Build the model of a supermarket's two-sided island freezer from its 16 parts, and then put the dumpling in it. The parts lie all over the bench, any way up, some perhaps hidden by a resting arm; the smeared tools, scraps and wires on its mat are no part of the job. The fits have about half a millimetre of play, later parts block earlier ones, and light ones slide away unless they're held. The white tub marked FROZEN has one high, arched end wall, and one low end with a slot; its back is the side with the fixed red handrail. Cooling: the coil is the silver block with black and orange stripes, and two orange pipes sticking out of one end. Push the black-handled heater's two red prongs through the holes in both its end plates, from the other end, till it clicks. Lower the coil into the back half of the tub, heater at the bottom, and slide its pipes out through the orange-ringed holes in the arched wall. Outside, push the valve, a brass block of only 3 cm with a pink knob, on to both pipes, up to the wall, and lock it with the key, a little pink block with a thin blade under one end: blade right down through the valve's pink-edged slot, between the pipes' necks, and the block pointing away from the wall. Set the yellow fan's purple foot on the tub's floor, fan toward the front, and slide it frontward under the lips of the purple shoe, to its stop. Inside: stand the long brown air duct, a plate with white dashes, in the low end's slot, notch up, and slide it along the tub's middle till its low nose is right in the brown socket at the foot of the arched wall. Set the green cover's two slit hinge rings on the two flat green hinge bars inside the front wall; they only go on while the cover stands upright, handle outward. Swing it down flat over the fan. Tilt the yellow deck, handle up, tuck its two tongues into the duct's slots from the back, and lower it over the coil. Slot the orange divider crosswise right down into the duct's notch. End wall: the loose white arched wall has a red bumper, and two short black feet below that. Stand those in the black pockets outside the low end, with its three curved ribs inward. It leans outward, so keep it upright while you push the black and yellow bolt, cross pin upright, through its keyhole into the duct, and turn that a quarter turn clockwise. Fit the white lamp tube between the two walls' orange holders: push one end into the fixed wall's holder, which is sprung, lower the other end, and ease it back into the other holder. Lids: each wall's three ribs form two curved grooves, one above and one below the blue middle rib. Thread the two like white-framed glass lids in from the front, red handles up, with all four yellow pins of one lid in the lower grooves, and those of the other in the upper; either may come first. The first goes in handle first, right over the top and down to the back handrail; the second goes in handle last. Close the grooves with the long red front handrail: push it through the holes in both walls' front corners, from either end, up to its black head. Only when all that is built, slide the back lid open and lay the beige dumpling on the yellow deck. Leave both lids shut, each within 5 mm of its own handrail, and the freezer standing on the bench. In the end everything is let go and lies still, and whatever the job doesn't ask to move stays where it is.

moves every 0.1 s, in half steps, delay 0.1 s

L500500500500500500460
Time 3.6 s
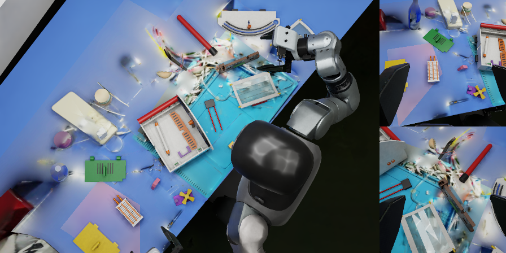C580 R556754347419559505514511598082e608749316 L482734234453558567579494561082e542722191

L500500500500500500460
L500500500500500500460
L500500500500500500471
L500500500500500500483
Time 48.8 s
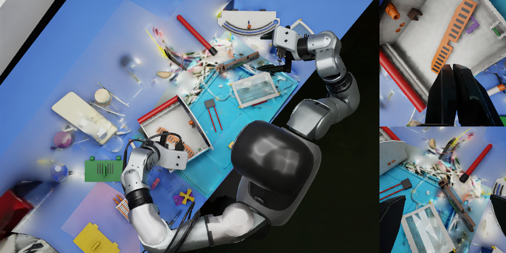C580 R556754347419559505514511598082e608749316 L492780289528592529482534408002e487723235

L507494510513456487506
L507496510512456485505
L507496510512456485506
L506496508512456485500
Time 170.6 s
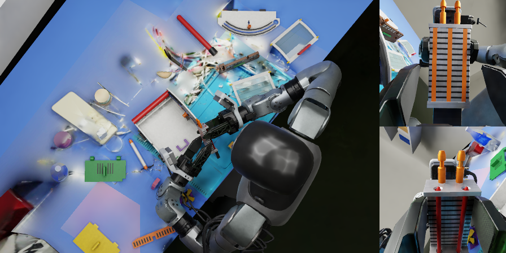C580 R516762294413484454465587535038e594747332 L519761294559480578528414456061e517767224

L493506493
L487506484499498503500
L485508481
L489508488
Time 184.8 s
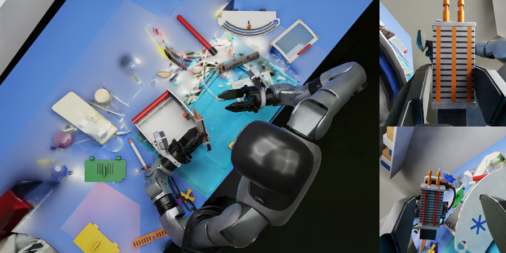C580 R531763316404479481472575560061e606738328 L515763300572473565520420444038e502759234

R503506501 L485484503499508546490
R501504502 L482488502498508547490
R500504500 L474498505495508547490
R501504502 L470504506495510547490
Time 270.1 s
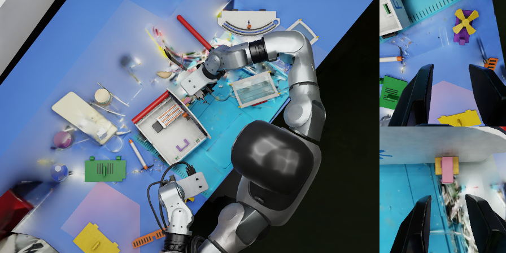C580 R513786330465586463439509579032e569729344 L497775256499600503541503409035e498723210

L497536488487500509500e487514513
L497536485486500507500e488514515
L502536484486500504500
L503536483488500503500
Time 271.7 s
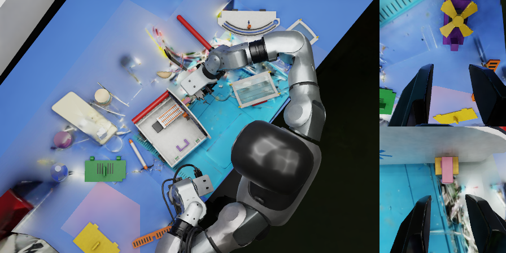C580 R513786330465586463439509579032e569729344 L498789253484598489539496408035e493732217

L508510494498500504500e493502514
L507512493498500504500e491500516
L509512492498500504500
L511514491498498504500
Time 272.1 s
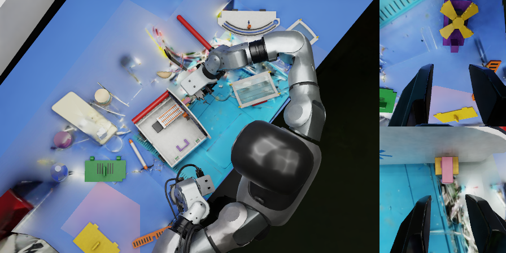C580 R513786330465586463439509579032e569729344 L499790252481597488538497408035e492733219

L508510494
L508510494498500504500
L508508494
L507506496
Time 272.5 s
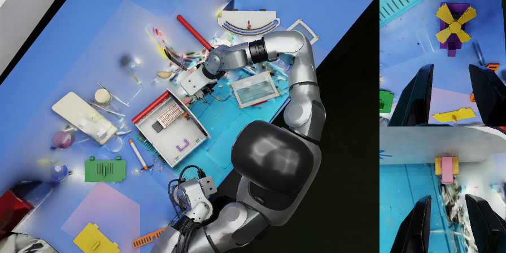C580 R513786330465586463439509579032e569729344 L499791252478597488539497408035e492734221

L503504493
L504504495
L502504496
L504504495
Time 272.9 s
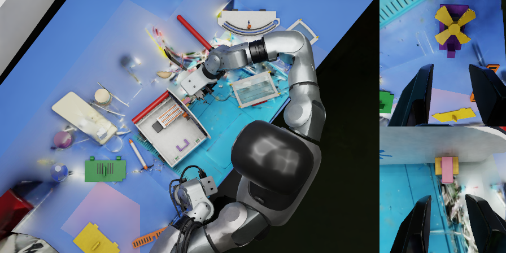C580 R513786330465586463439509579032e569729344 L500792252478597488538497408035e492735221

L504504495
L504502495
L504502495
L504502495
L505502497
L504502495
L503502498
L505502497
L499514496502500499500
L496526493506502498500
L493534493
L497532495
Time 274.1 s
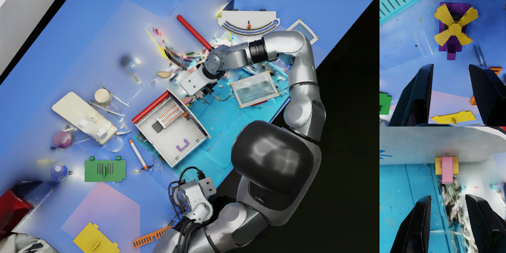C580 R513786330465586463439509579032e569729344 L499794251478597489539499408035e493735220

L497526499
L501518497
L501516497
L502516496
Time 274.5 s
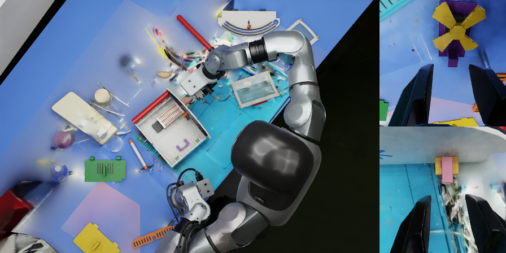C580 R513786330465586463439509579032e569729344 L498798251478597490539499408035e493736219

L502518496
L502520496
L502518496
L503512498
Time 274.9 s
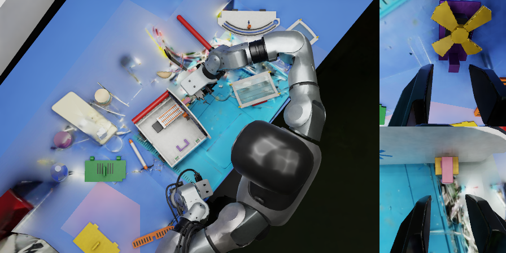C580 R513786330465586463439509579032e569729344 L497801251478597490539499408035e494737219

L506506498
L506504498
L505504497
L505504497
L505504497
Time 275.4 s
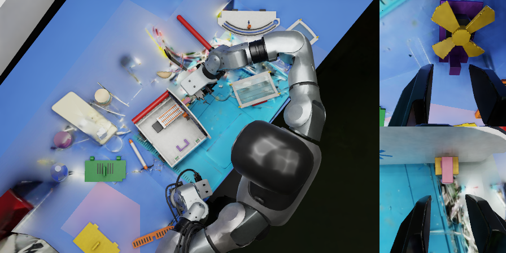C580 R513786330465586463439509579032e569729344 L497801251478597490539499408035e494737219

L507504496
L507504496
L505504497
L505504497
L505504497
L505504497
L505504497
L505504497
L505502497
L503502498
hold
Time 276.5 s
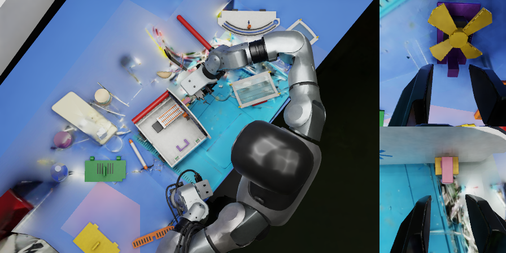C580 R513786330465586463439509579032e569729344 L497802250478597490538499408035e494737219

hold
L502500499500500500465
L502500499500500500465
L503500501500500500480
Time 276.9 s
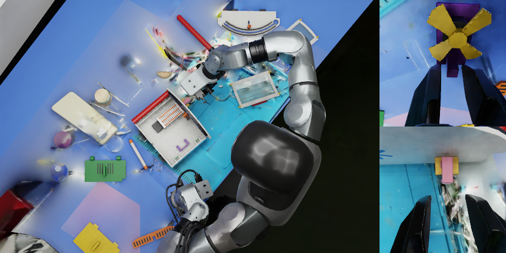C580 R513786330465586463439509579032e569729344 L497802250478597490538499408015e494737219

L503500501500500500491
L503500501500500500491
L502500499500500500491
L502488499
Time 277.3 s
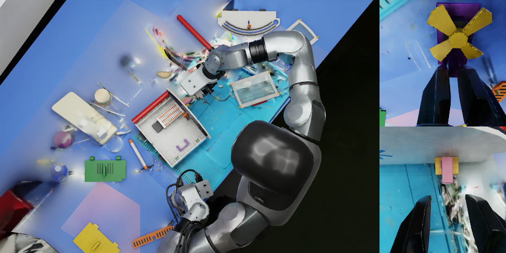C580 R513786330465586463439509579032e569729344 L497802251478597490538499407010e494737219

L502476499
L502466499
L501462502
L499474503
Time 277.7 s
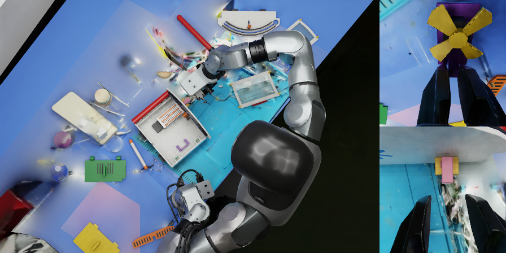C580 R513786330465586463439509579032e569729344 L498799250479597490537498407010e494736218

L498486501
L498494501
L496496501
L496496501
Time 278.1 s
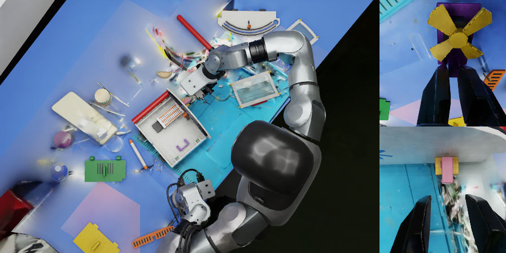C580 R513786330465586463439509579032e569729344 L498796250479597490537498407010e493735218

L497496502
L497496499
L497498502
L497498502
L496498501
L496496501
L496496501
L497498499
L497486509500514500491
L497474517500530500491
L501466533499542498491
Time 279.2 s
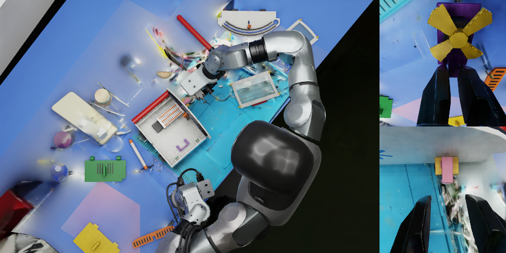C580 R513786330465586463439509579032e569729344 L497795251477597491533499406010e493734218

L503466544498544497491
L499466560499546498491
L497470567499544498491
L498482544499528498491
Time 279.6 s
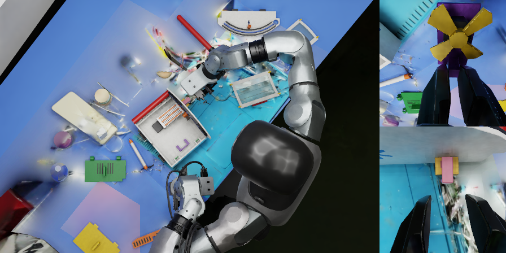C580 R513786330465586463439509579032e569729344 L496789259476597497510500401010e491730220

L495484547497524499491
L492482560497528499491
L491482559498526501491
L490486557498526501491
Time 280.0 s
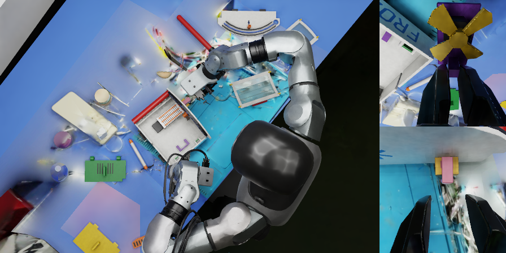C580 R513786330465586463439509579032e569729344 L495786270476597502488499401010e488729229

L489486567500530500491e490476557
L490486564500526500491e491472554
L491494562497526499491
L492500568497530499491
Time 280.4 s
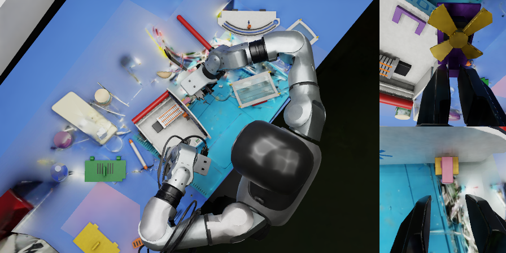C580 R513786330465586463439509579032e569729344 L494784281476597506470498405010e486726238

L491494562500526500491
L488496558500526500491
L489496560502528499491
L489496555503524501491
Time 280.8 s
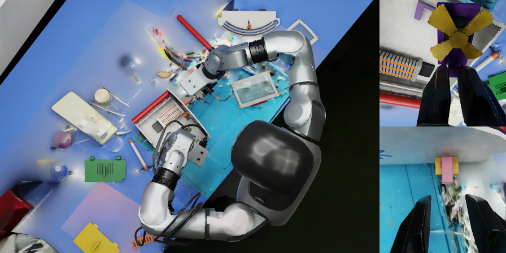C580 R513786330465586463439509579032e569729344 L493785291478597509453497412010e487725246

L488498544501522502491
L491500540503522501491
L491500537503522501491
L489498531502518503491
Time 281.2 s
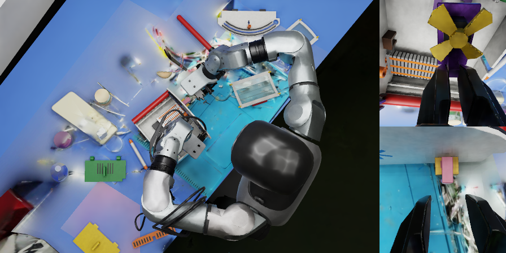C580 R513786330465586463439509579032e569729344 L492786298481598511440498420010e488725253

L491494523502512503491
L492496517504510502491
L492498517504512502491
L494502521504516502491
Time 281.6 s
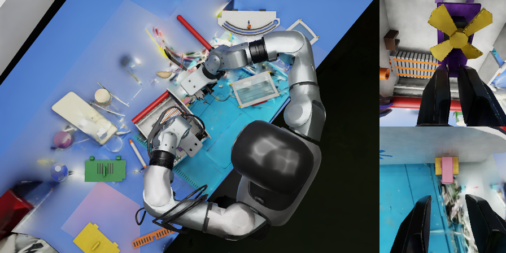C580 R513786330465586463439509579032e569729344 L491788301482597513433498425010e489726255

L493502519501518502491
L492502517501518502491
L494498513503510501491
L493492512
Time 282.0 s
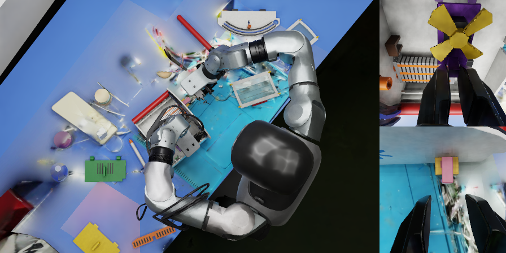C580 R513786330465586463439509579032e569729344 L491790303484598514426497433010e489726257

L495490511
L494488509
L496488508
L496488508
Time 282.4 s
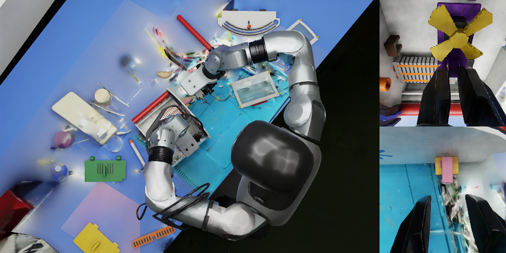C580 R513786330465586463439509579032e569729344 L491790303484598515425498434010e489726258

L496488508
L494490509
L494488509
L494488509
L496490508
L496488508
L496488508
L498494504
L498498501500500500491
L498498501
L498496504
L499494506
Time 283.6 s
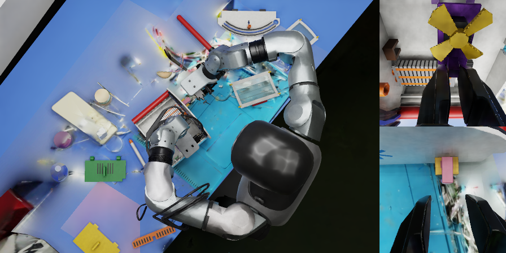C580 R513786330465586463439509579032e569729344 L491791302484598514425497434010e489727258

L497492507
L497492507
L498492508
L497492507
L497492507
L497492507
L496492508
L496492508
L497492507
L498492508
L498492508
L497492507
L497490507
L497490507
L496492508
L496492508
L496492508
L497492507
L497490507
L497492507
L496492508
L496492508
L497492507
L497490507
L497492507
L496490508
L493498512504498502491
L493504514505498504491
L491506516506498506491
L489506517508496504491
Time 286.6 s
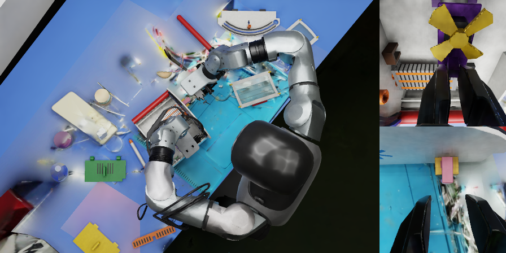C580 R513786330465586463439509579032e569729344 L491793303484598514424497435010e490727258

L489500517507496503491
L489502517507496503491
L491504516
L492502513
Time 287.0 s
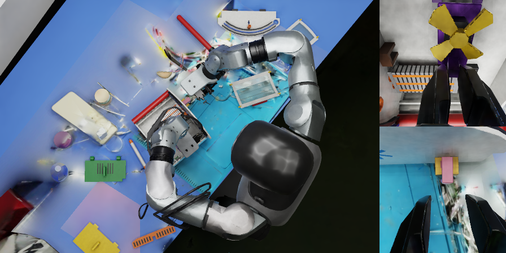C580 R513786330465586463439509579032e569729344 L490795304483597516425498434010e490729258

L492496513
L492492510
L495492511
L495492511
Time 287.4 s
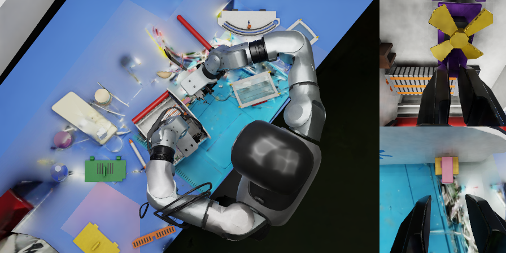C580 R513786330465586463439509579032e569729344 L490796304483597516425498434010e490730259

L494492509
L494490509
L494490509
L494490509
L494490509
L494490509
L494490509
L494490509
L494490509
L494496509
L492502510505496504491
L494504509505496504491
L496502508505498504491
L498498508
L498496508
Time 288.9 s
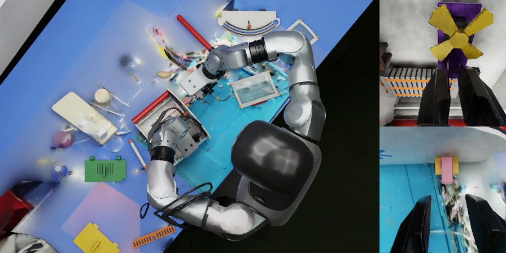C580 R513786330465586463439509579032e569729344 L489797304481597517426497433010e490730259

L497494507
L499494506
L497494507
L497494507
L496494505
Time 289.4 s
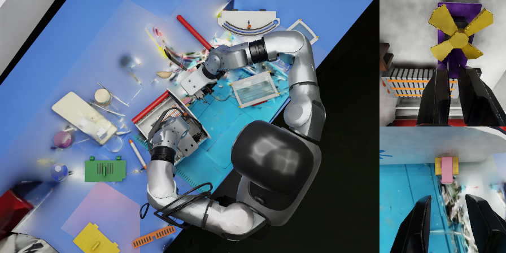C580 R513786330465586463439509579032e569729344 L490797305481597518426498433010e490730259

L497494507
L497494507
L496494505
L497494507
L497494507
L496494505
L497494507
L497494507
L496494505
L496494505
L496494505
L497494507
L496494505
L496496505
L496496505
L496496505
L496496505
L499496506
L499496506
L498496504
L498496504
L496496505
L496496505
L496496505
L498496504
L498496504
L498496504
L496496505
L496496505
L498496504
L499496506
L498496504
L498496504
L498496504
L499496506
L502498503500500500491
L503500501499500498491
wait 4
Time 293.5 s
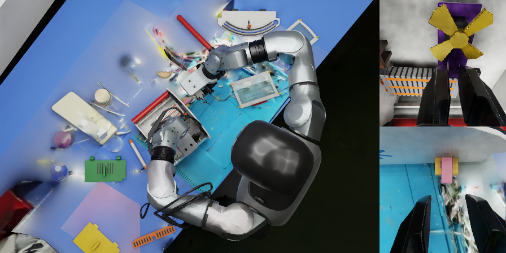C580 R513786330465586463439509579032e569729344 L489797305481597518426498433010e490730259

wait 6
L501502497
L501504494
L501504494
L499504496
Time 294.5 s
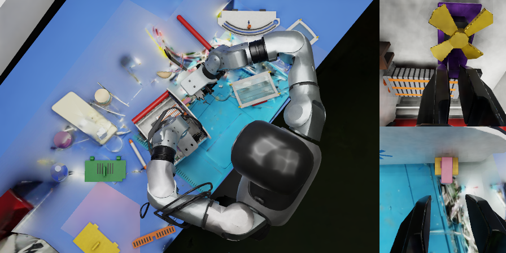C580 R513786330465586463439509579032e569729344 L490797305481597518426498433010e490730259

L498504497
L496504498
L496504498
L496504498
L498504497
L498504497
L498504497
L496504498
L498504497
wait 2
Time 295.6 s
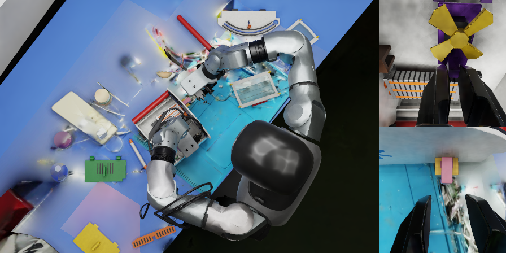C580 R513786330465586463439509579032e569729344 L490797304482597517425498434010e490731259

hold
hold
L501502497
L503502493
L504500492
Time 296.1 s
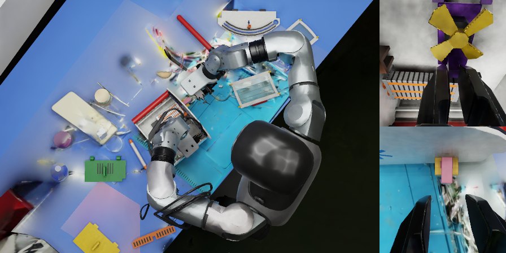C580 R513786330465586463439509579032e569729344 L490798304482597518426498433010e490731258

L506500491
L507500496
hold
hold
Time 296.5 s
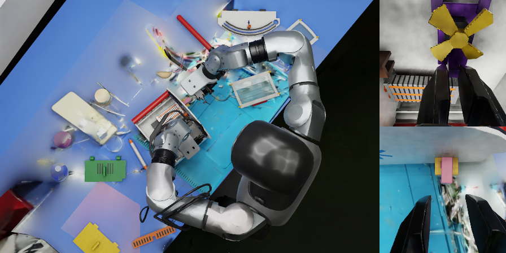C580 R513786330465586463439509579032e569729344 L491798303482597518426498433010e490731257

hold
hold
L502500496
L504500495
L507500493
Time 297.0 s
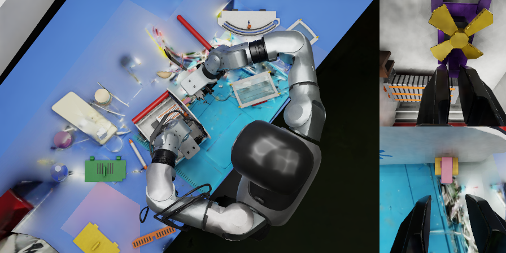C580 R513786330465586463439509579032e569729344 L491798303481597518426498433010e490731257

L507500493497500499491
L507500493
L508502490496502501491
L509502489
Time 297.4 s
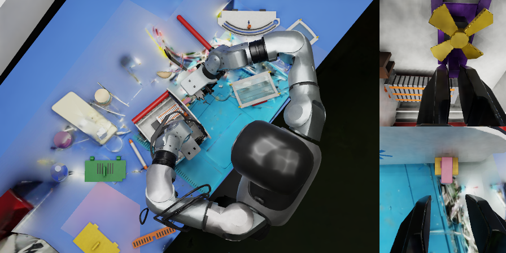C580 R513786330465586463439509579032e569729344 L491797302481596518426498432010e489731256

L511502488
L509502489494502499491
L508502490494502499491
L506502491
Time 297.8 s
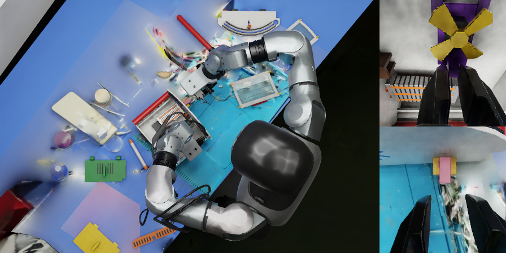C580 R513786330465586463439509579032e569729344 L492797302480596518427498432010e489731256

L507502493
L507502493
L507502493
L507502493
L507502493
L506502494
L506502494
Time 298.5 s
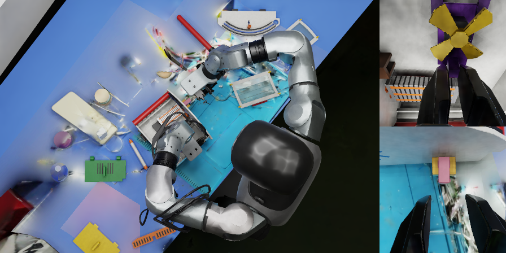C580 R513786330465586463439509579032e569729344 L492797301480596517427497432010e489731256

L504502495
L504502495
L504502495
L504502495
L504502495
L504502495
L502502496
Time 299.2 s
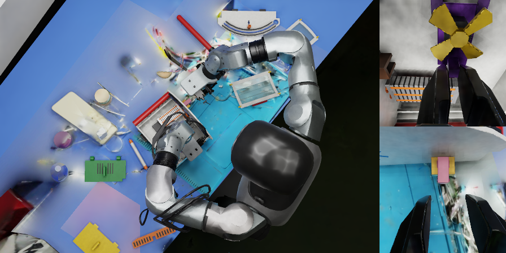C580 R513786330465586463439509579032e569729344 L492797301480597517427497432010e489731256

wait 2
L502502496
L506500494
L508500490497500499491
L508502490496500498491
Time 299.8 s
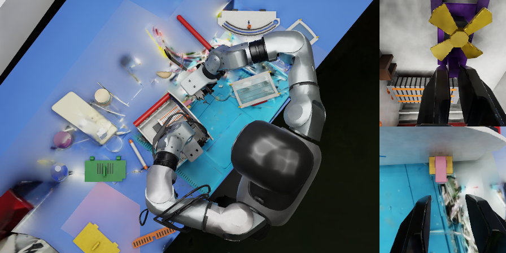C580 R513786330465586463439509579032e569729344 L493797300481597516426496433010e489731256

L506502491
L504502492497498499491
L506502491496498498491
L506502491
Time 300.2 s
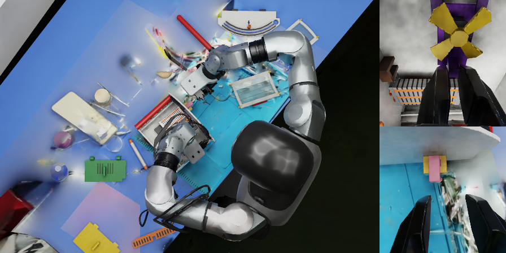C580 R513786330465586463439509579032e569729344 L494797299482597514425496434010e489731255

L506502494
L502502496
hold
hold
